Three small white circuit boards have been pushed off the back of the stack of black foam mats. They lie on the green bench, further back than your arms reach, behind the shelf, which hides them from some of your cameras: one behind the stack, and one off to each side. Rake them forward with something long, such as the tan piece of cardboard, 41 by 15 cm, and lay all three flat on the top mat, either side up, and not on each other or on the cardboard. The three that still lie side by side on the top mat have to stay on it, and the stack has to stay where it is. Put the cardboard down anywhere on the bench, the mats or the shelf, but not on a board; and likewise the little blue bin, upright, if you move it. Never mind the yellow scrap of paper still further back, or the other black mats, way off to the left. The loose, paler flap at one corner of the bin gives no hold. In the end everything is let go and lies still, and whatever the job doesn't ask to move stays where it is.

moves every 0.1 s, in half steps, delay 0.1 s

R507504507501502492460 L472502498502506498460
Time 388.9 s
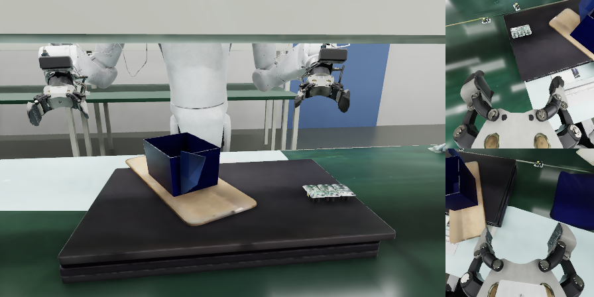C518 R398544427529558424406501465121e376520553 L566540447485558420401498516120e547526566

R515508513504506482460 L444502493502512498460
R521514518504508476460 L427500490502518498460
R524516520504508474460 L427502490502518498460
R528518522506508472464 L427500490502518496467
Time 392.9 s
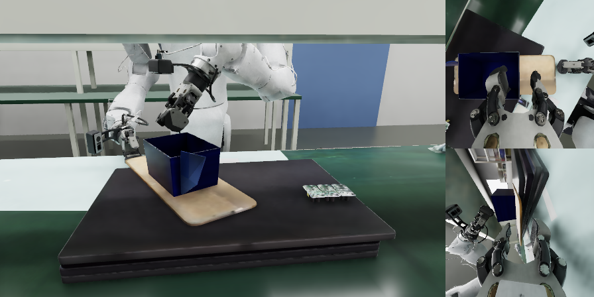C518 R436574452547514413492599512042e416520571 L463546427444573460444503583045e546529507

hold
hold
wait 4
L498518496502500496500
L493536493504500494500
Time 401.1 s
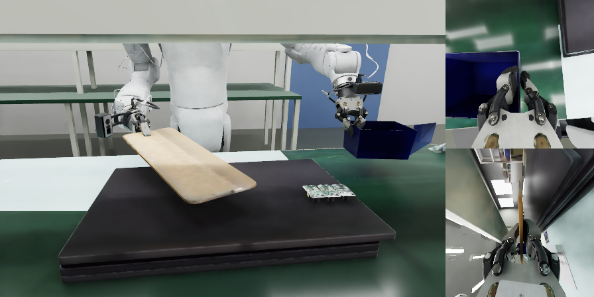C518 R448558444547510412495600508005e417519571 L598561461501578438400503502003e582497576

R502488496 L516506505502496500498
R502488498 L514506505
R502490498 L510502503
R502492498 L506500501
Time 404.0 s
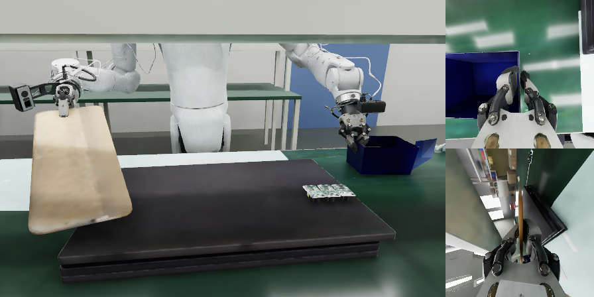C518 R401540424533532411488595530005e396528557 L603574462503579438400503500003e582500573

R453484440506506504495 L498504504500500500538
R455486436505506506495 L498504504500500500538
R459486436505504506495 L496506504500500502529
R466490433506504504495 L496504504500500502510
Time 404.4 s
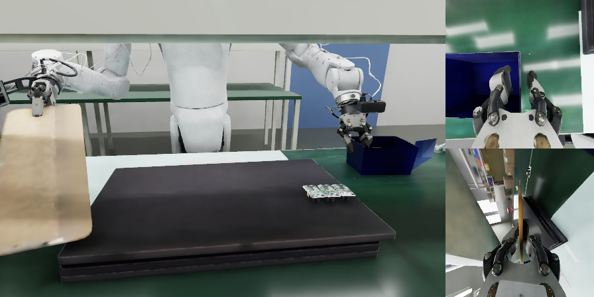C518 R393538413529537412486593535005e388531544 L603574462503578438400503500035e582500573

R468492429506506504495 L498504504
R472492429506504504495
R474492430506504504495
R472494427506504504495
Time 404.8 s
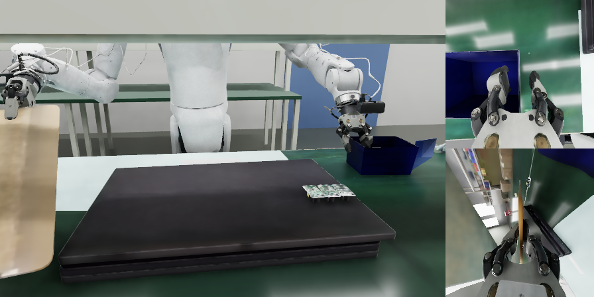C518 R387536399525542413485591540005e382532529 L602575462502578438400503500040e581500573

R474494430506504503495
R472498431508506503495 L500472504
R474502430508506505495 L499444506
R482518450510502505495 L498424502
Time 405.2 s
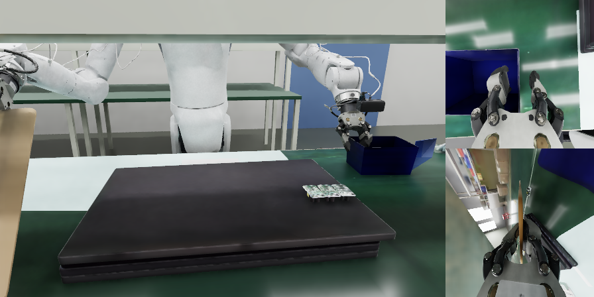C518 R382536386521547414484588545005e379531515 L602572463502579439400502499040e581499574

R490534473512502505495 L494422503498504498500
R495540488512502505495 L494432501
R495522510512500505495 L478442494492506501500e485500515
R491504529516498505495 L463448485486510503500e481508514
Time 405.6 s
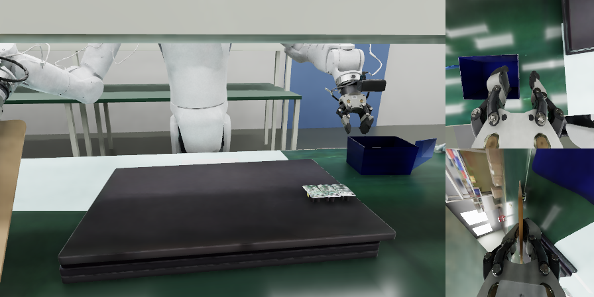C518 R380542381519554418482584551005e377528509 L600558463501578437400502502040e581496578

R488484547515496507495 L454454480484512505500
R487470557515496507495 L454460478484512503500
R487466563513496507495 L456464478484512503500
R484470565511496507495 L458466480486512503500
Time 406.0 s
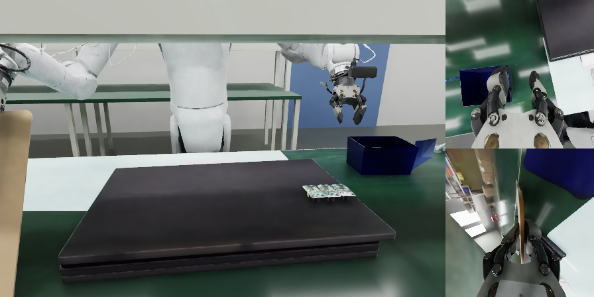C518 R379537389519562424478579558005e369524513 L592550460493571429400500509040e578497580

R480488575511496509495e416414569 L475480490492508501500
R479500577507496507495e456446573 L490492495
R479510579506498503495
R481512579504498500495
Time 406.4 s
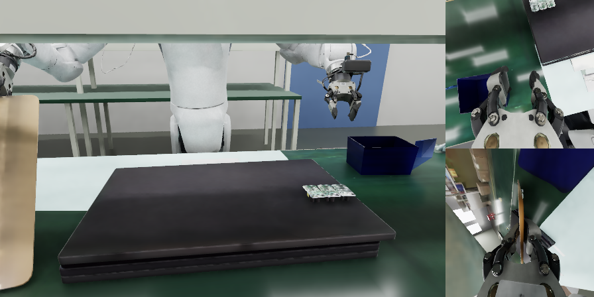C518 R376533403519565427474575561005e355510525 L587547458489567427401499514040e577498580

R481510577e497472580
R479508577502498502495e497466582
R479510579
R479510579504498500495
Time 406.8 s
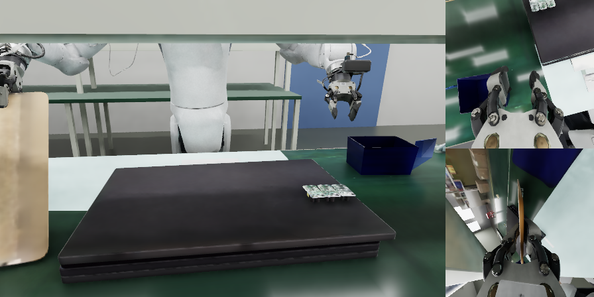C518 R373533417520565427473575560005e356506541 L587547458489567427401500514040e577498580

R479508577
R477506576504498500495e518462576
R480508575e518458572
R482510573504498502495
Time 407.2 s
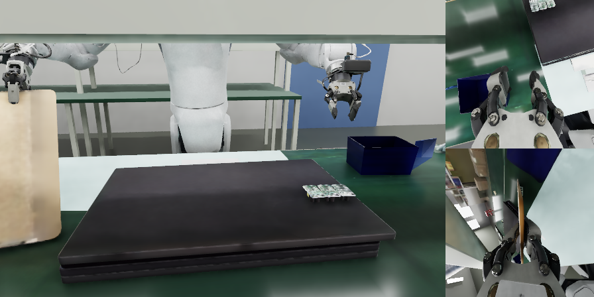C518 R370533431523565428472575559005e360502555 L587547458489567427401500514040e577498580

R484490549492500495495
R484468525483500491495
R504462502477500490495
R525468490475500492495
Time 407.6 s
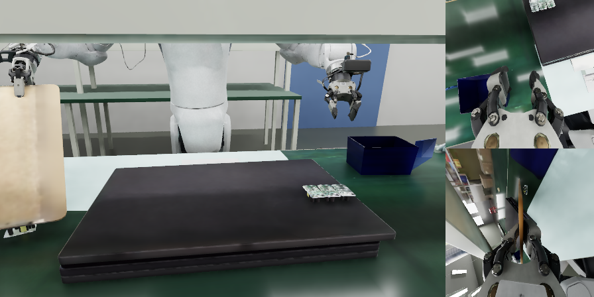C518 R368530439526558423474581552005e365499565 L587547458489567427401500514040e577498580

R552482480476498494495
R562492475482496498495
R566496474484496499495
R569496470484496499495
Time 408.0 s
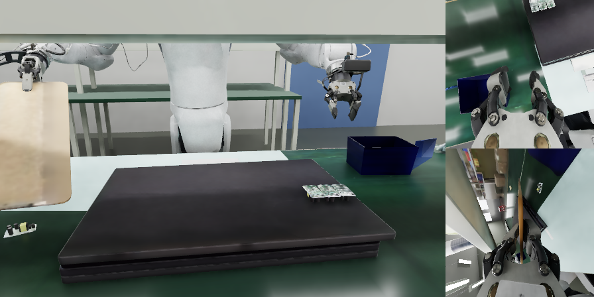C518 R378526435529545415475589539005e370504566 L587547458489567427401500514040e577498580

R569498470484496499495
R569496470484494501495
R567498470486494501495
R567500468486494501495
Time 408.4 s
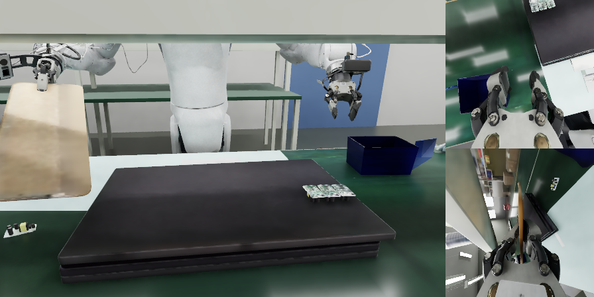C518 R391525428531535412474592528005e371508563 L587547458489567427401500514040e577498580

R567500468488494501495
R567502468490496501495
R569502468490494503495
R573502468492494505495
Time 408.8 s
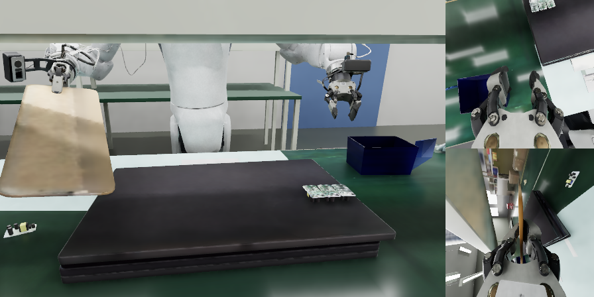C518 R404526422533528410472594519005e370513557 L587547458489567426401500514040e577498580

R567504468494494505495e502532454
R569504470494494505495e506534450
R567506468494496505495
R567506470496494506495
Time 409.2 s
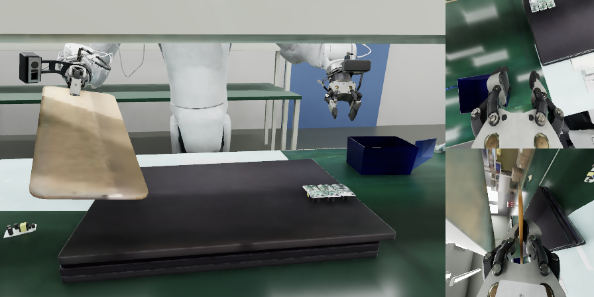C518 R417527416534525410467594513005e370519548 L587547458489567426401500514040e577498580

R567506472497494506495
R569506472497494508495
R569506472495494508495
R567506470495494508495
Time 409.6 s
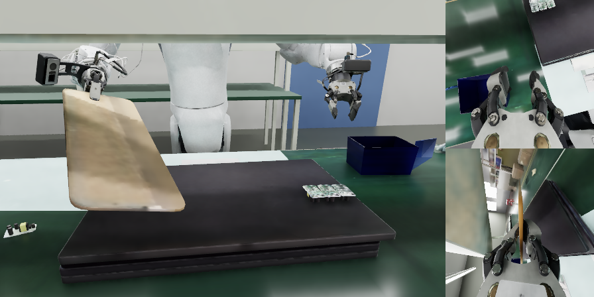C518 R431528410537525410463592510005e372524537 L587547458489567426401500514040e577498580

R569506470497496508495
R567504472497496508495
R569504472497494506495
R569506470497494508495
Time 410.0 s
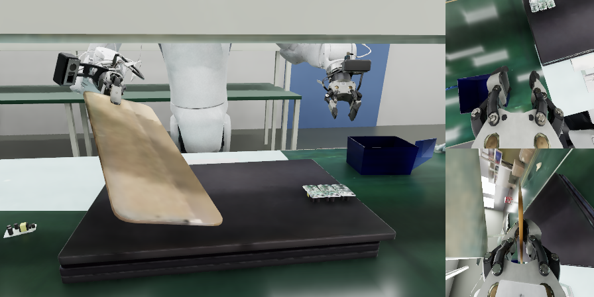C518 R444530405538525411457590507005e377529526 L587547458489567426401500514040e577498580

R567504470497496508495e546524450
R569504470495496508495e548522452
R571506472497494506495
R567506472497496506495
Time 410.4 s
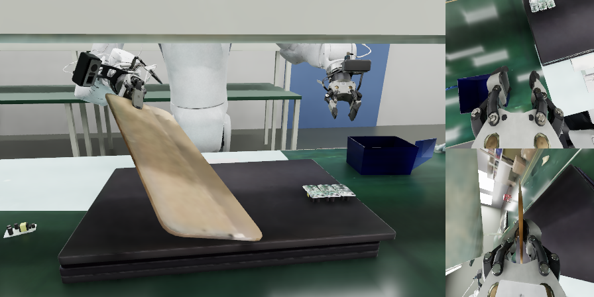C518 R457531399540525412452588503005e385533516 L587547458489567426401500514040e577498580

R567504472497496508495
R571506472497496508495
R569504472497496508495
R567506472497496508495
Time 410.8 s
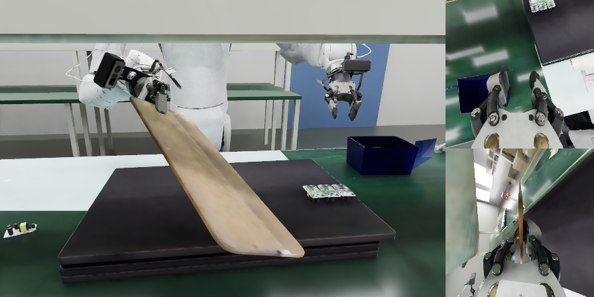C518 R471532394541526413447585500005e393535506 L587547458489567426401500514040e577498580

R569504470497494508495
R567506470497494508495
R567504472497496508495e557498465
R569506472497496508495e561496467
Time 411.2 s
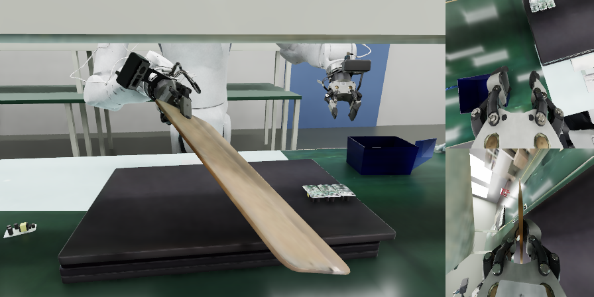C518 R482533389543526413443582497005e400535498 L587547458489567426401500514040e577498580

R570506474497496506495
R566506474497496508495
R560504475497496508495
R550502478497496506495
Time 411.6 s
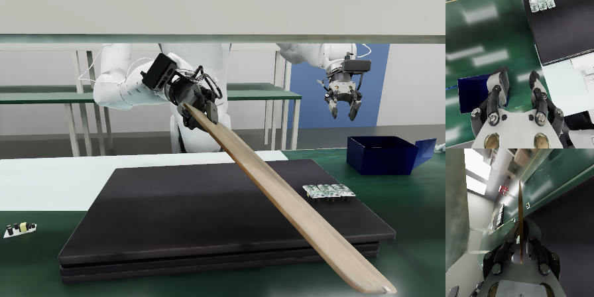C518 R497535383544527414439579494005e412533491 L587547458489567426401500514040e577498580

R540502481
R527502488500498504495
R521500492
R519502492498498504495
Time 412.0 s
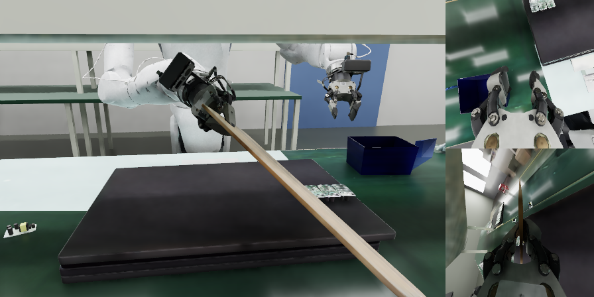C518 R504535380545527415437577492005e418531486 L587547458489567426401500514040e577498580

R519502492
R515502493
R513500493
R512500495
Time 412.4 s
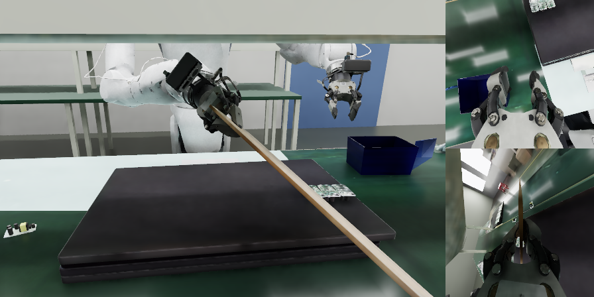C518 R508536379545527415436576491005e420530485 L587547458489567426401500514040e577498580

R512500495500500502495
R512500495
R508500495
R504500496
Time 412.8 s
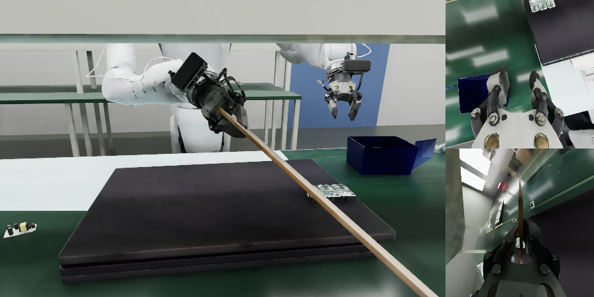C518 R510536378545527415436576490005e422529484 L587547458489567426401500514040e577498580

hold
hold
hold
R483504489502488502495
R464508477504476500495
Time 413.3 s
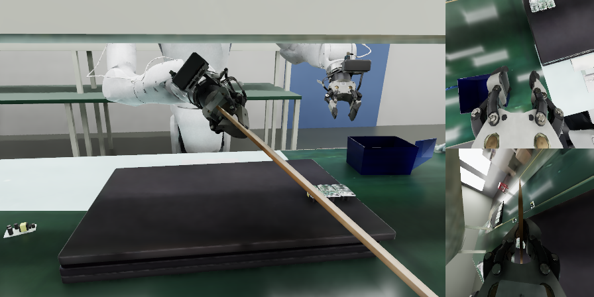C518 R511536378547528416436576489005e421528483 L587547458489567426401500514040e577498580

R443518457506474504495
R446524449507474507495
R467532459511488511495
R484536471513504515495
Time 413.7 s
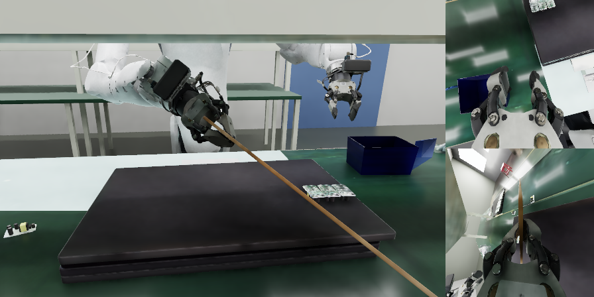C518 R503540371560533427436575482005e412524477 L587547458489567426401500514040e577498580

R481524488509504511495
R458518494505500506495
R426518494504504504495
R416512495502506502495
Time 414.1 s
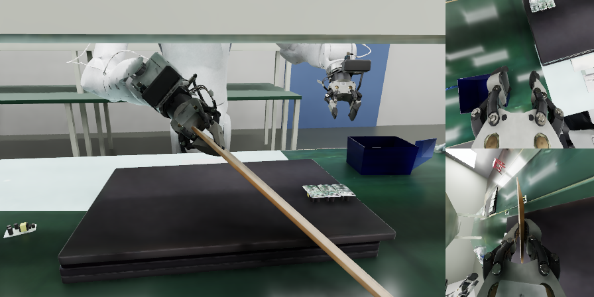C518 R498543368557540428432572486005e410522474 L587547458489567426401500514040e577498580

R419510503502510500495
R425510508502514500495e467524537
R427510510502516502495e473524538
R425508510502514500495
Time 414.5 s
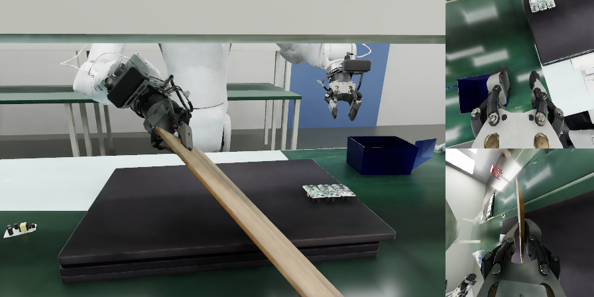C518 R484543369552540425431572490005e402525479 L587547458489567426401500514040e577498580

R419508505502512500495
R417508503502512502495
R416508499502510502495
R416508497502508502495
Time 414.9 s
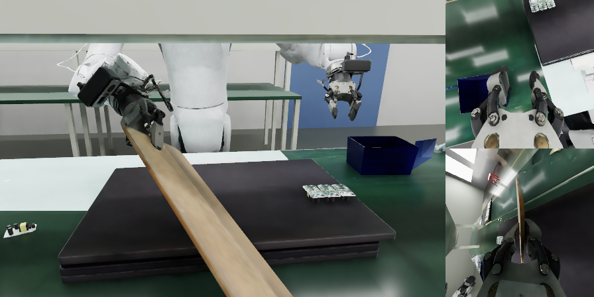C518 R470543370547540421431572496005e395527485 L587547458489567426401500514040e577498580

R416508495
R418508495
R416508495
R414508495502504502495e468498521
